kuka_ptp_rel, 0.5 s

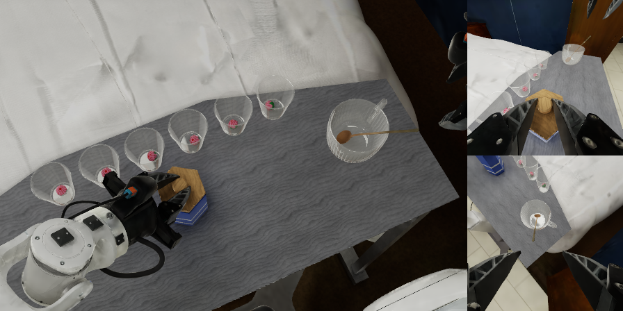R joints 90 -48 -133 -100 73 0 53, 278 -480 187, 17 23 -96, 75 -66 -3, 81. L joints 18 -35 11 -124 -70 19 7, 353 -48 99, 31 -76 -57, -93 -37 0, 24. Camera 51 -10 967, 34 -15 -93, -41 -91 0

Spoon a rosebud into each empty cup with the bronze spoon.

R: GRIP(81.4)
L: PTP_REL {A1 0.35, A2 -0.05, A3 0.53, A4 0.39, A5 0.85, A6 -0.18, A7 -0.08}
L: GRIP(0.0)
